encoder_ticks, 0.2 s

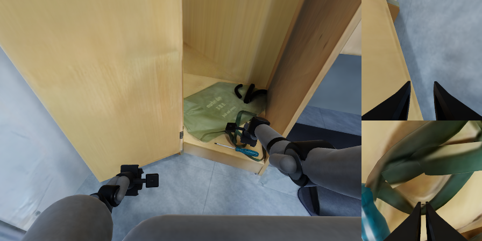R joints -25 -1 1 -41 -72 18 -48, 609 -241 121, 25 -6 -97, 89 -38 25, 5. L joints 42 39 11 -131 -52 -3 -45, 399 228 167, 55 -24 -80, -83 -3 -56, 27. Torso joints 96. Base. Camera 66 59 814, 70 2 -71, 2 -100 -1
1767,2032,2062,1586,1229,2252,1506,5,2523,2494,2174,563,1459,2017,1535,27,96,0,0,2048

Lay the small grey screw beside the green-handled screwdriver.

1779,1999,2115,1576,1169,2228,1496,0,2523,2494,2174,563,1459,2017,1535,28,96,0,0,2048
